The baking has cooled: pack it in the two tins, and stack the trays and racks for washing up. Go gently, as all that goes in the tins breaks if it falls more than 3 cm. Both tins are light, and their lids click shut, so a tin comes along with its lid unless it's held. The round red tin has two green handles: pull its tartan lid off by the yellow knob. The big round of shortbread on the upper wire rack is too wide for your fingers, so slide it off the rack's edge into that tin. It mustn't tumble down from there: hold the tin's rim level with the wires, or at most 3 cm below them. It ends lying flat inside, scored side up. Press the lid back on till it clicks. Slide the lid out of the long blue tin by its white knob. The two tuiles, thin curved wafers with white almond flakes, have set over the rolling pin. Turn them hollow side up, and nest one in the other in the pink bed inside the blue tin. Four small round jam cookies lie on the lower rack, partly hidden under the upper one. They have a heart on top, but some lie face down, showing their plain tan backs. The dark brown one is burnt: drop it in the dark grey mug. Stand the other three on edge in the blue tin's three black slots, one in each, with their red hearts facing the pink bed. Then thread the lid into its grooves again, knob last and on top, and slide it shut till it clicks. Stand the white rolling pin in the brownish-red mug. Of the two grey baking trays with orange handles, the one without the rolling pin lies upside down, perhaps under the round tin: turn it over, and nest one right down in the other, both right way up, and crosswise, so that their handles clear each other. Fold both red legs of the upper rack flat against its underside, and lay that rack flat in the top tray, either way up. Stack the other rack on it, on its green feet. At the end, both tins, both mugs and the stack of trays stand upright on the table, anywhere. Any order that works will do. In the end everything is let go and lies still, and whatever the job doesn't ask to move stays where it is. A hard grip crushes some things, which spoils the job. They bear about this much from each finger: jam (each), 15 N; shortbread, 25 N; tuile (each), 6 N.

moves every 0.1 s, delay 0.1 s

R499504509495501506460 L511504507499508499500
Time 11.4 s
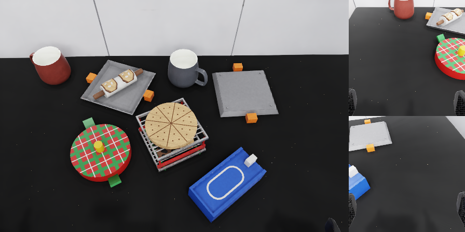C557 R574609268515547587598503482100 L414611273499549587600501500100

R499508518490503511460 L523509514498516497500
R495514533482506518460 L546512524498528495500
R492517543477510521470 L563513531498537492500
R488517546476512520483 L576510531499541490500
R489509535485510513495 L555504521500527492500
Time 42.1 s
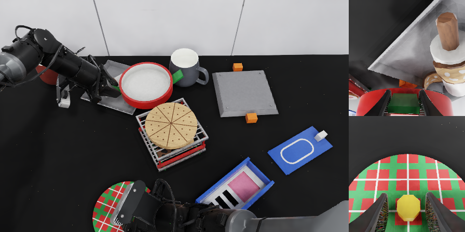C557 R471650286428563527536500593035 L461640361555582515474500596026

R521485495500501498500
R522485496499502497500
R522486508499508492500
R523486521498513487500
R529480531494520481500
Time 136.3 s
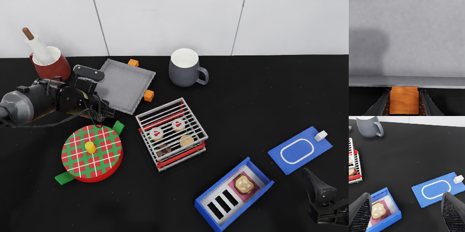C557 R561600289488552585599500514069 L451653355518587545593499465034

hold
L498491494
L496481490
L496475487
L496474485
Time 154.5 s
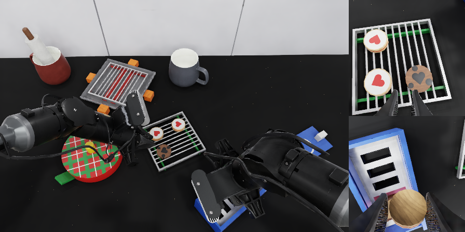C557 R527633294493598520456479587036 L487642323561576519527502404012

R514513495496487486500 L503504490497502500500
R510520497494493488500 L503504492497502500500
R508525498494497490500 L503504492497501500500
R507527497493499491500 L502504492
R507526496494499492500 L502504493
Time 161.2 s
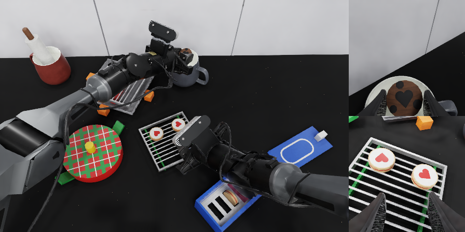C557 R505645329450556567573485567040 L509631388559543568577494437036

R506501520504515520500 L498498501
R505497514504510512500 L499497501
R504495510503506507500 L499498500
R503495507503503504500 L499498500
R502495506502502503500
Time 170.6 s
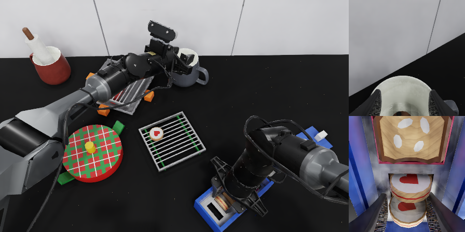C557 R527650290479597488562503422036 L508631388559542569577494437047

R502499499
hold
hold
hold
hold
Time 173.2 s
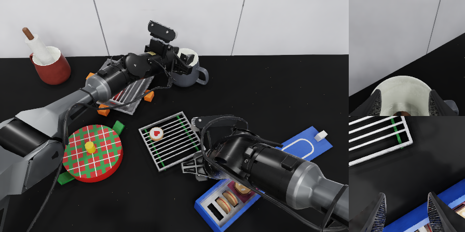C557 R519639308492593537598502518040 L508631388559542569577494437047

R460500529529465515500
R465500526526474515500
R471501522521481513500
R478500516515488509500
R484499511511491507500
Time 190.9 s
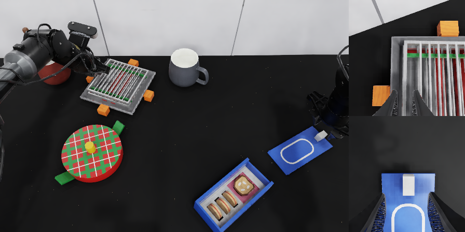C557 R595643333523597513550500413040 L445641383519585549593501462014

L526477475509497489500
L545475467515497483500
L560471461521497480500
L560472459521499481500
L555475461520500483500
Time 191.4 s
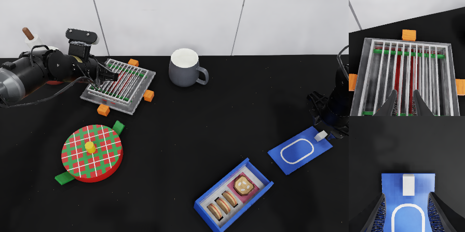C557 R595643333523597513550500413040 L458632370530571563593491465014

L541482469515501488500
L531487476511502492500
L520491484507501495500
L513493489506501497500
L519492482507502497500
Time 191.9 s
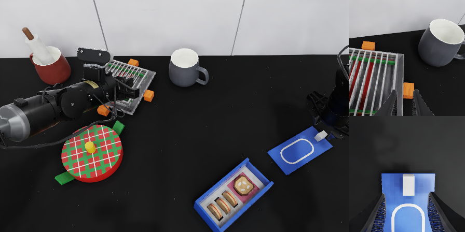C557 R595643333523597513550500413040 L472626359539554574592484463014

L528491473509503495500
L542490458513505494500
L551490447515506494500
L554492440514508495500
L553494438513509498500
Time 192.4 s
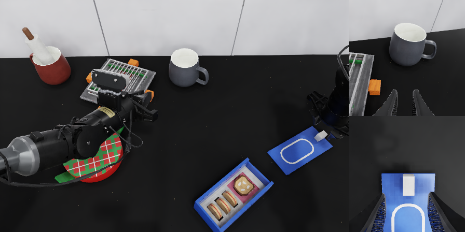C557 R595643333523597513550500413040 L486624344547540579588484456014

L551498437511510501500
L550502435509511503500
L548509435505513506500
L548517434502514509500
L547526435498516513500
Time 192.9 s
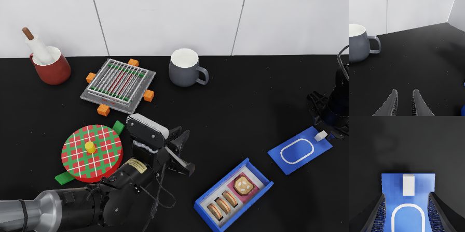C557 R595643333523597513550500413040 L509624315560532574579493439014

L546531435495517515500
L542531442491516516500
L539533447489515516500
L529529460489513514500
L522524469491510511500
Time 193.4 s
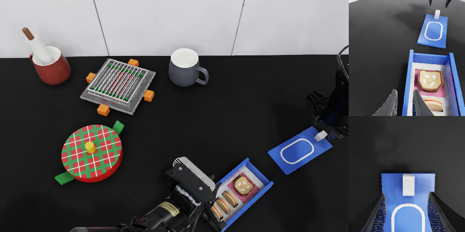C557 R595643333523597513550500413040 L523635295564549560568501427014

L513514481494507506500
L509507487497505503500
L507503491498504501500
L507502492499503500500
L506502492499503500500
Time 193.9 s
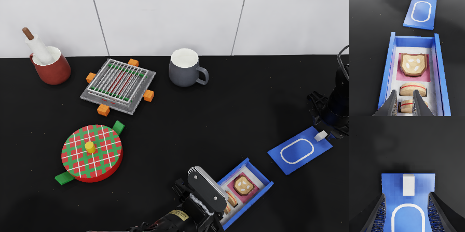C557 R595643333523597513550500413040 L526639291562557554565501424014

L506502492498503500500
L505501493499503500500
L504500496
L502500498
hold
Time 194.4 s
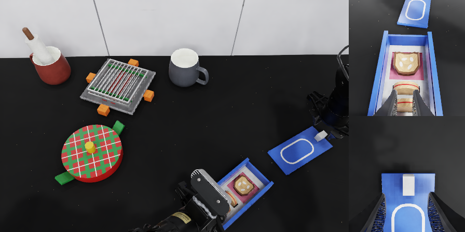C557 R595643333523597513550500413040 L527640289564557552563500422014

hold
hold
R502510501497500504496 L500500500500500500540
R505520501495501508500 L500500500500500500540
R505526501495500508500 L500500500500500500540
R503528500495500506500 L500500500500500500540
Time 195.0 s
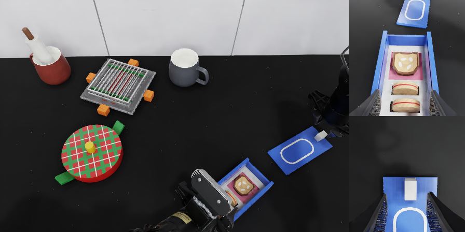C557 R596645334519597512549501413037 L527640289564557551563500422054

R502525501497500503500 L500500500500500500539
R502523502 L500500500500500500522
R502517502 L506505505500500500507
R501513500 L512510510
R500510497 L514513513
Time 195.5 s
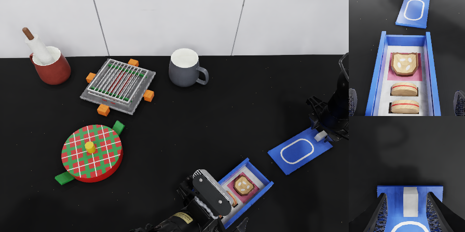C557 R597651335516598509549500413037 L529641289564557551562501422099

R499510496 L513513516
R499510496 L511511516
R500508497 L510509515
R500505499 L509508513
R500502500 L508507512
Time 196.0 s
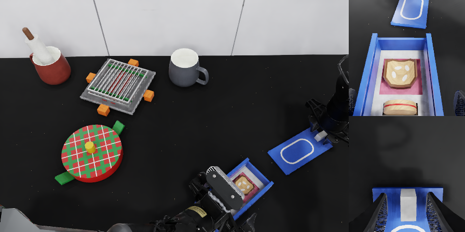C557 R597654334516598508549499413037 L535646293564558551561501421099

L504504510
L501502507
L499500505
L499499505
L499499505
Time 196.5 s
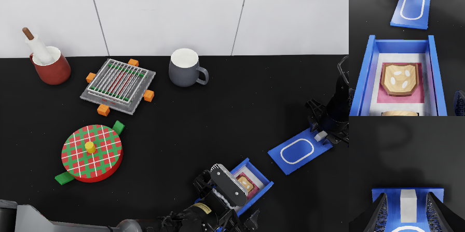C557 R597654334516598508549499413037 L537648294564558550561501421099

L498499505
L498500504
L499500503
hold
hold
hold
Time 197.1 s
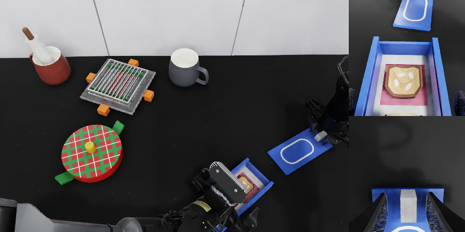C557 R597654334515598508549499413037 L536648296564558551562500422099

hold
hold
R500500500500500500463 L500500500500500500473
R500500500500500500463 L500500499500500500473
R500500500500500500479 L500500500500500500485
R500500500500500500487 L500500500500500500493
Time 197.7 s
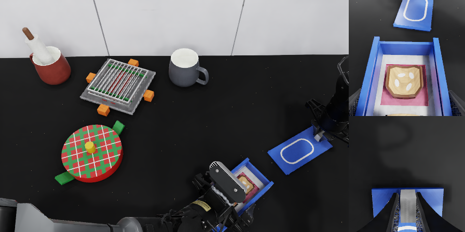C557 R597654334515598508549499413014 L536648296564558551562500422080

R500500500500500500487 L500500500500500500493
R500500500500500500487 L500500500500500500493
R500491500
R499482499
R493477500500498500490
R488473502501495500490
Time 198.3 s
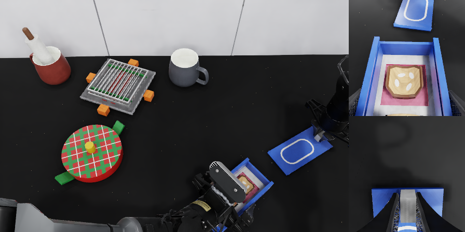C557 R597653334515599507549499413014 L536648296564558551562500422080

R475472504502490500490
R464472505502486500490
R464478502501488500490
R469483498501492500490
R477489494501496500490
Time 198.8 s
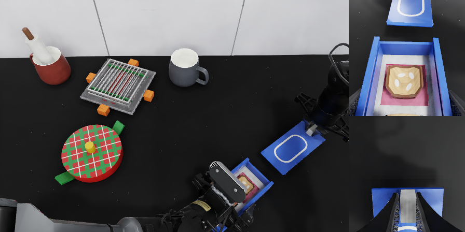C557 R587646334514599509560499420014 L536648296564558551562500422080

R482493490
R488495492
R493495496
R496494498
R497494499
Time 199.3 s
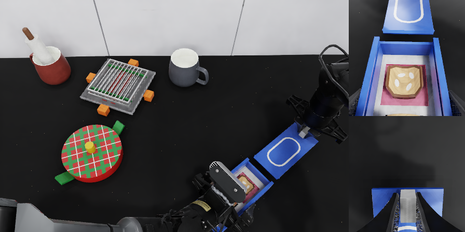C557 R583645332513599509562499422014 L536648296564558551562500422080

R497494499
R498495500
R499497500
hold
hold
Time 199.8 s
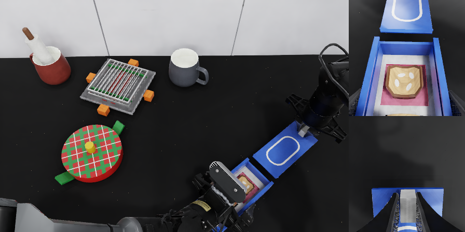C557 R582644332513599510562500421014 L536648296564558551562500422080

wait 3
R494500503500493499490
R487499506500487499490
R482499507500484500490
R482499507500483500490
R484501507500487500490
R485503506501491500490
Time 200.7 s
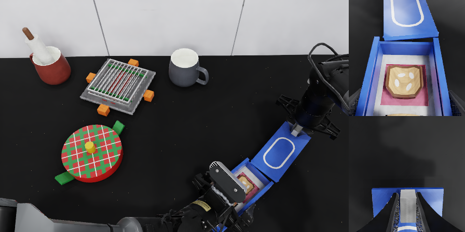C557 R577644333512599511573499432014 L536648296564558551562500422080

R486503507501494501490
R488503509501496501490
R492503507500499501490
R495503506500502501490
R501503498500508501490
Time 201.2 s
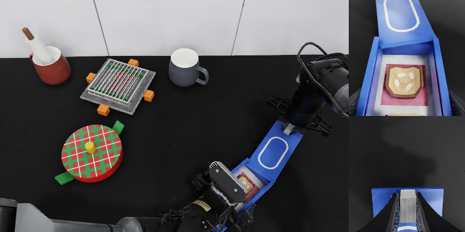C557 R572644334512599512578499437014 L536648296564558551562500422080

R505502491500513501490
R507502485500515501490
R507501481500516501490
R505501482501514501490
R503501485501510501490
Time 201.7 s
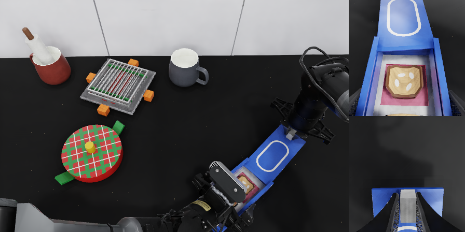C557 R574643329513599510568498427014 L536648296564558551562500422080

R501501490500506501490
R501502495500503500490
R501502498
R500502498
R500502498
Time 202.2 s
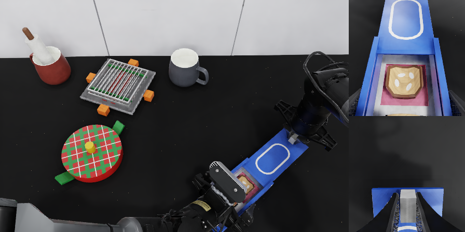C557 R574643327514598511563499422014 L536648296564558551562500422080

R501502499
R500502499
hold
R500502499
hold
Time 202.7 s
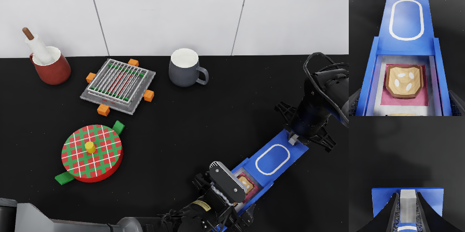C557 R574643326514598510562499422014 L536648296564558551562500422080

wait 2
R494500495
R487500490
R482501486
R479500484
R473500480
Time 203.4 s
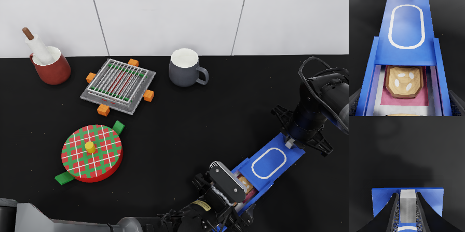C557 R571644323514598510562499422014 L536648296564558551562500422080

R469500476
R465500473
R464500472
R465500473
R467500473499501501490
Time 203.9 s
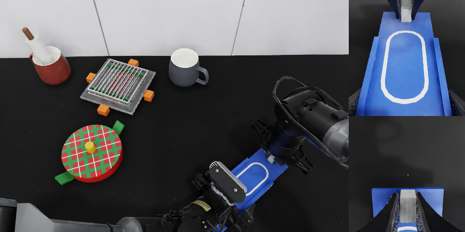C557 R558644313514598511563500422014 L536648296564558551562500422080

R473500478
R479499483
R483499486
R484499487
R489499491
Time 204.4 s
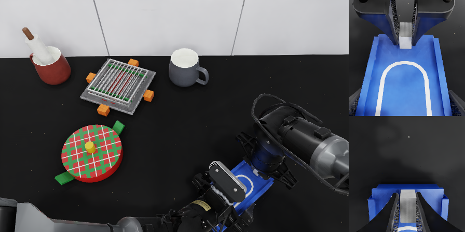C557 R549644306514598511563500422014 L536648296564558551563500422080

R493499494
R496499497
R496500497
R496500497
R496499497
R496500497
R497500497
R497500497
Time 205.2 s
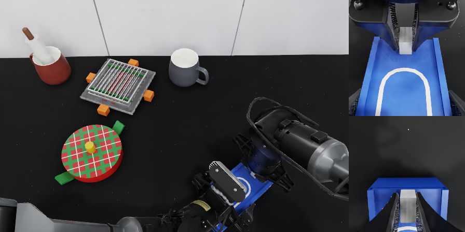C557 R547643305515598512562500422014 L536648296564558551563500422080

R497500497
R497500498
R497500498
R497500498
R497500498
R497500498
R497500498
R497500498
R497500498
R497500498499500501531 L500500499500501500521
R497500498499500501531 L500500499500501500521
R500499499500500500522 L500500500500500500512
R506499504
